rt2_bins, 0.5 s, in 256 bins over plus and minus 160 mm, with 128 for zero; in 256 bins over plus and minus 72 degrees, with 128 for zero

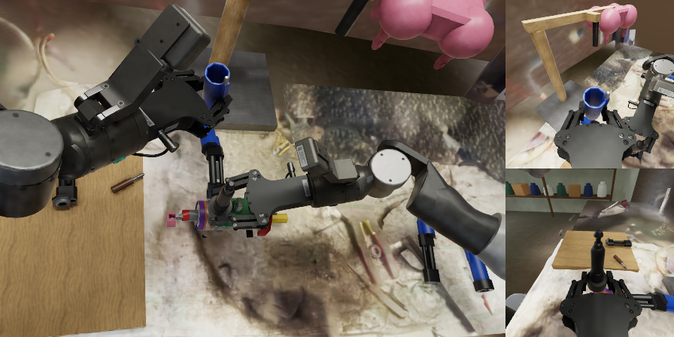R 375 50 136, -6 95 -31, 100 8 3, 36. L 474 83 286, 59 -75 -31, -79 -61 -4, 29. Camera 154 193 707, 43 -30 -85, -11 -95 28

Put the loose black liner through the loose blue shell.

0 128 128 128 128 128 128 255 61 109 113 137 136 88 255
